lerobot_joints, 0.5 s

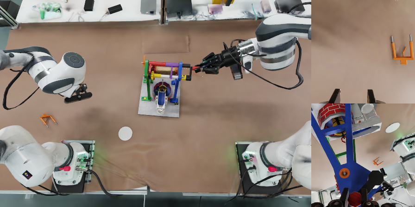R joints 59 -16 -33 -145 73 130 80, 377 -152 302, -8 88 -47, -94 9 33, 18. L joints -42 -21 22 -160 39 121 105, 317 509 157, -4 49 -87, -44 77 46, 37. Camera -10 28 930, 33 2 -94, 0 -100 -3
{"right_j1.pos": 59.5, "right_j2.pos": -15.6, "right_j3.pos": -33.4, "right_j4.pos": -144.5, "right_j5.pos": 73.1, "right_j6.pos": 129.6, "right_j7.pos": 80.2, "right_grip.pos": 21, "left_j1.pos": -41.8, "left_j2.pos": -20.7, "left_j3.pos": 21.6, "left_j4.pos": -159.8, "left_j5.pos": 38.6, "left_j6.pos": 120.9, "left_j7.pos": 104.9, "left_grip.pos": 43}

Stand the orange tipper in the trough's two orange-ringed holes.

{"right_j1.pos": 59.5, "right_j2.pos": -15.6, "right_j3.pos": -33.4, "right_j4.pos": -144.5, "right_j5.pos": 73.1, "right_j6.pos": 129.6, "right_j7.pos": 80.2, "right_grip.pos": 0, "left_j1.pos": -37.8, "left_j2.pos": -12.1, "left_j3.pos": 27.9, "left_j4.pos": -152.6, "left_j5.pos": 35.4, "left_j6.pos": 115.6, "left_j7.pos": 112.5, "left_grip.pos": 43}
